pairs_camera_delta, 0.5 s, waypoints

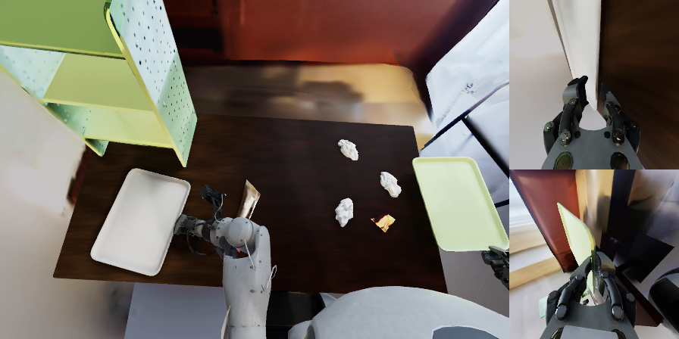R 685 230 785, -4 -58 81, -2 81 58, 5. L -220 172 823, -83 1 56, 50 45 74, 22. Camera 866, 3 -39 -92

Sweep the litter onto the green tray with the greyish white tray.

R: position x=+19 y=+3 z=+6 rotation rx=+0.6 ry=+0.7 rz=+0.9 grip=-5 | L: position x=-12 y=+4 z=+9 rotation rx=-0.3 ry=+0.0 rz=+0.3 grip=+1
